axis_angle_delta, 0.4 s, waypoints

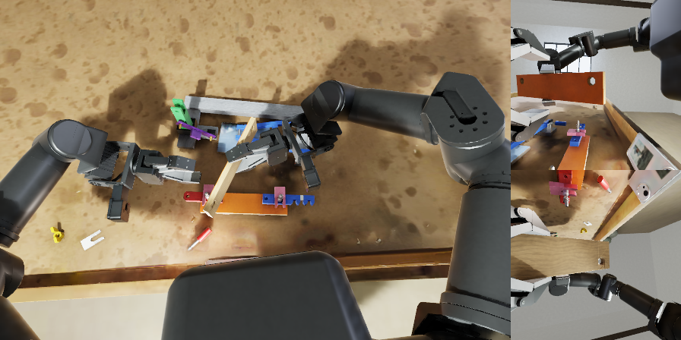R 379 21 197, -23 97 -5, 7 7 100, 56. L 363 109 203, -21 -98 -1, -4 2 -100, 70. Camera 146 -2 848, 30 -4 -95, -11 -99 0

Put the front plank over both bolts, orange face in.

right position: -0.6 -0.4 -0.2; rotation: -0.57 0.79 -0.24 11.2; gripper: 4.1
left position: -3.8 7.6 -0.3; rotation: 0.32 0.73 0.61 20.2; gripper: 7.1
